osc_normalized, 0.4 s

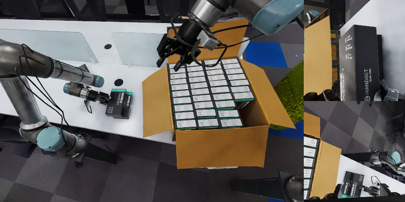R 281 69 504, -28 50 -82, -32 76 57, 71. L 327 449 61, 0 -93 -38, -1 38 -93, 72. Camera -62 20 879, 46 18 -87, 19 -98 -10

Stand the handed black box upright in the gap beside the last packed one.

[0.000, 0.000, 0.000, 0.000, 0.000, 0.000, -0.63, -0.003, 0.001, 0.005, 0.001, -0.012, 0.002, 0.30]
